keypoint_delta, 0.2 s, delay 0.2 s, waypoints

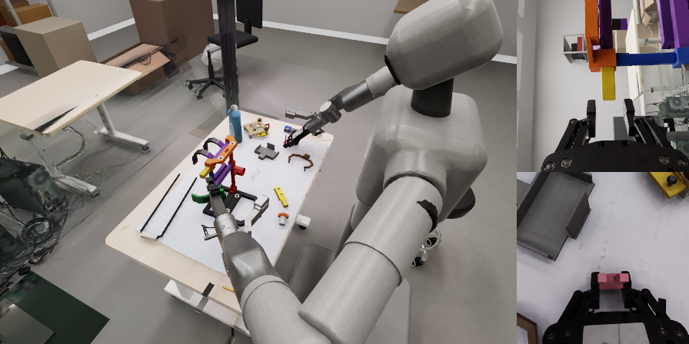R 136 827 1066, -70 71 8, 12 0 99, 21. L -139 590 564, -38 -1 93, -2 100 0, 27. Camera 844, 0 69 72, 100 0 0

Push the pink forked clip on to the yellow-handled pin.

R499499500501498521495498479 L500500500501496501500505501
